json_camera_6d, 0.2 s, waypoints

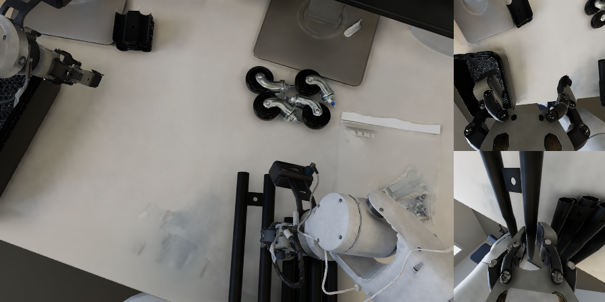R 75 163 816, -41 24 88, 91 18 38, 21. L -257 -138 730, 19 -6 98, 89 43 -14, 111. Camera 898, 0 -30 -96
{"right": {"position": [0.075, 0.163, 0.816], "rotation": [0.065, -0.953, 0.295, 0.909, 0.179, 0.377], "gripper": 0.021}, "left": {"position": [-0.257, -0.138, 0.730], "rotation": [0.412, -0.901, -0.135, 0.892, 0.429, -0.141], "gripper": 0.111}}

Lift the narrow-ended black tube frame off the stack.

{"right": {"position": [0.045, 0.140, 0.823], "rotation": [0.064, -0.954, 0.291, 0.906, 0.177, 0.383], "gripper": 0.000}, "left": {"position": [-0.248, -0.128, 0.737], "rotation": [0.375, -0.926, -0.041, 0.918, 0.377, -0.125], "gripper": 0.111}}
